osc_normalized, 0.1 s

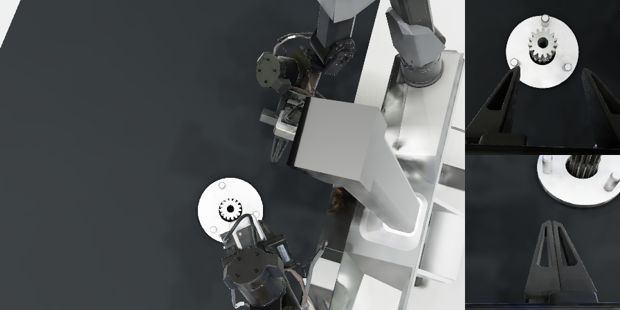R 207 -31 69, 3 87 -50, 100 -5 -2, 0. L 225 130 153, 41 -50 -77, -78 -63 0, 53. Camera 249 129 905, 5 -16 -99, -96 -29 0

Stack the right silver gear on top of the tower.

[0.002, 0.002, 0.002, 0.000, 0.000, 0.000, 1.00, 0.000, 0.000, 0.000, 0.000, 0.000, 0.000, -0.15]
